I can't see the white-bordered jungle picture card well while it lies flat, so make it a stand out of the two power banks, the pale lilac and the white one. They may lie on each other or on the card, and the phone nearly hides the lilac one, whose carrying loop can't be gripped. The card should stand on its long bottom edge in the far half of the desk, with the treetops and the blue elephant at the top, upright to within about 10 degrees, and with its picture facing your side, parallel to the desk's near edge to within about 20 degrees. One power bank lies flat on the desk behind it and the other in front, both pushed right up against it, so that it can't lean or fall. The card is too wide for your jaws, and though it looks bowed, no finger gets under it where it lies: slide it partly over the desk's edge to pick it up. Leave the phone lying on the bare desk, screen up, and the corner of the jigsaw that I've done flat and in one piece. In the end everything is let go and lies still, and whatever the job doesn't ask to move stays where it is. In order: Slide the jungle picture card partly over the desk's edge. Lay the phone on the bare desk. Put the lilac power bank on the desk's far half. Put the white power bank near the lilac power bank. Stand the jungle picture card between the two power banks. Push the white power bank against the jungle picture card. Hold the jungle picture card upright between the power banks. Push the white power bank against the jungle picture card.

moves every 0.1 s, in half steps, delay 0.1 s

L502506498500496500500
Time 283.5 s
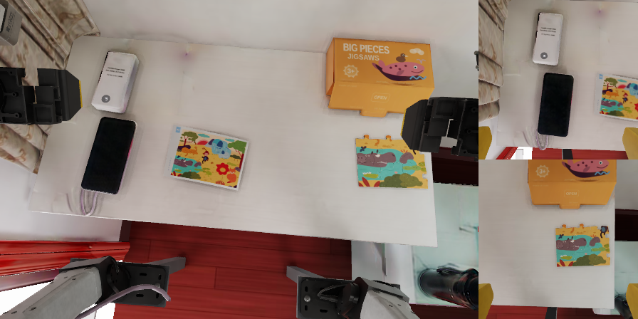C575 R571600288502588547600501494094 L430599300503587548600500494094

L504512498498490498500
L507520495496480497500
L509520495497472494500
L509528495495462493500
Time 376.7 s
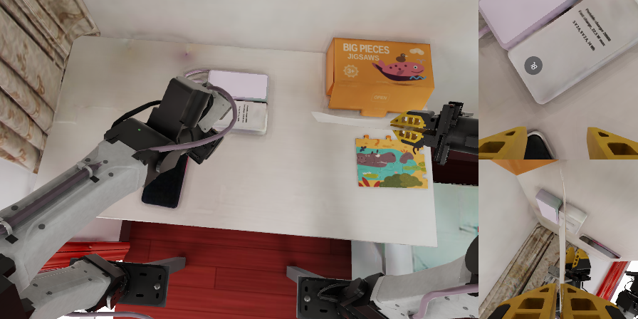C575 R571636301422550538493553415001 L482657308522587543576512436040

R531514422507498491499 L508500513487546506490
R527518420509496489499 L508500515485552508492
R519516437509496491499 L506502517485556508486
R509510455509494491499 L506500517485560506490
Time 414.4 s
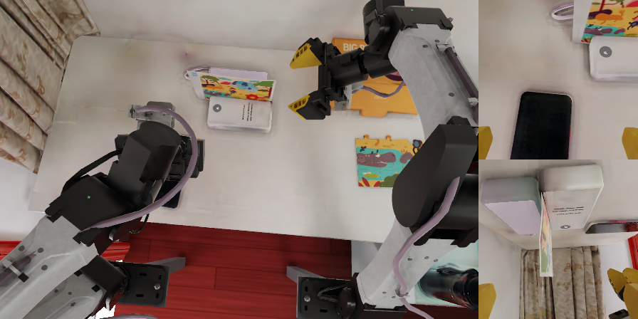C575 R526643325423564504490495401090 L466645298505574567600500492093

R499468494508500501500 L496522480494502501500
R500468496508500501500 L496522480494502501500
R499468494508500501500 L498514484
R499468494508500501500 L501506490
R499468494508500501500 L501504494
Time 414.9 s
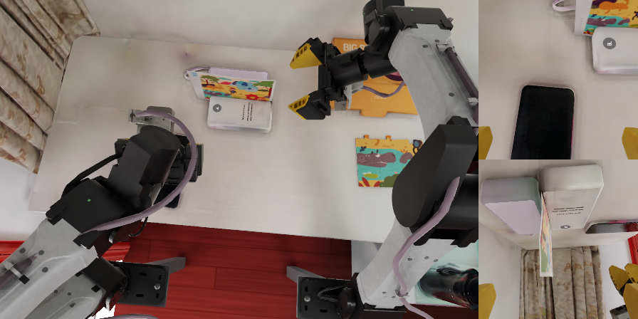C575 R526643325423564504490495401090 L465647296505575566600500492093

R499468494508500501500 L500504496
R499468494508500499500 L500504496
R499468494508500501500 L499504494
R499468494508500501500 L501504494
R499468494508500501500 L501504494
R499470494508500501500 L500504496
R499468494508500501500 L500504496
R499476494 L500504496
R499484494 L500504496
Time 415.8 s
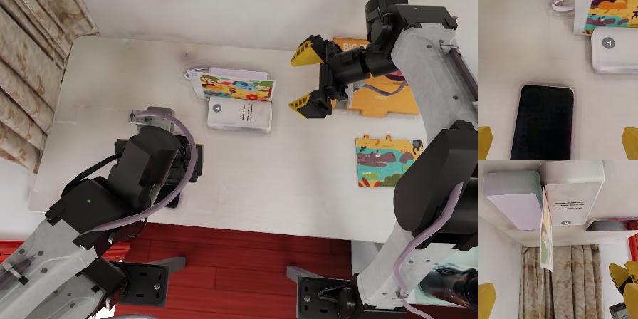C575 R526641325423564506490497401090 L465647296505575566600500492093

R499488494 L500504496
R501488494 L502504496
R501488494 L502504496
R499488494 L500504496
R499488494 L500504496
R499488494 L500504496
R499488494 L500504496
R499488494 L500504496
R499490494 L500502496
R499494494
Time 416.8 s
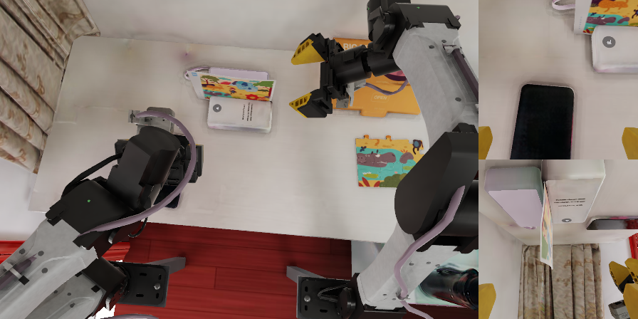C575 R526639325423564507490499401090 L465648296505575566600500492093

R500502496
R500506496
R502506496
R500506496
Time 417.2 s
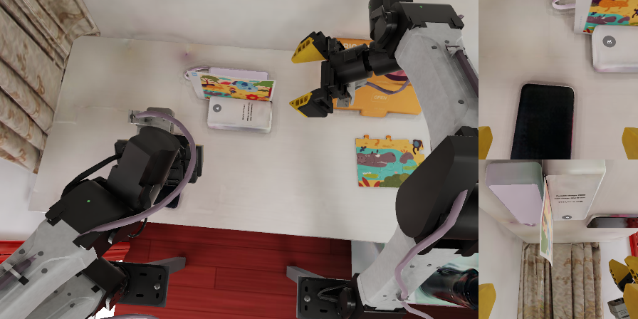C575 R526638324423563507490499401090 L465648295505575566600500492093

R502506496
R500506496
R500506498
R500506498
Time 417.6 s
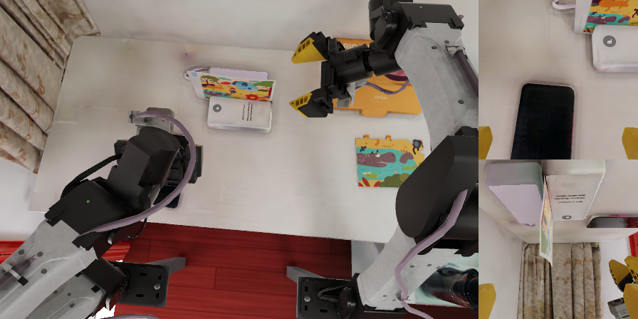C575 R526638324423563507490499401090 L465648295505575566600500492093

R500506496
R500506498
R500506498
R500506498
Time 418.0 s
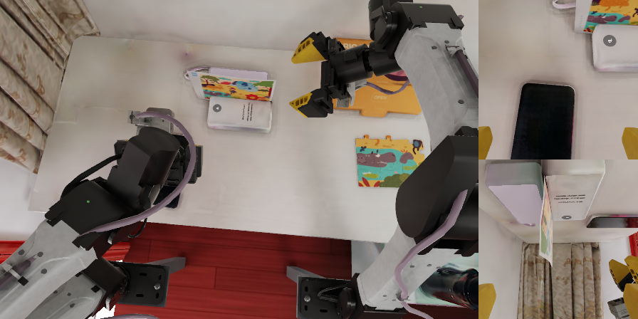C575 R526638324423563507490499401090 L465648295505575565600500492093

R502506498
R500506498
R500506498
R500506498
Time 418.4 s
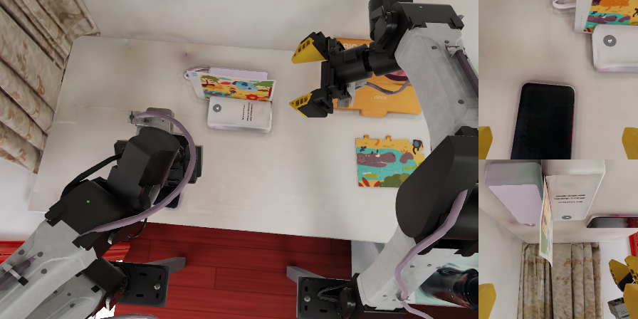C575 R526638324423563507490499401090 L465648295505575565600500492093

R500506496
done
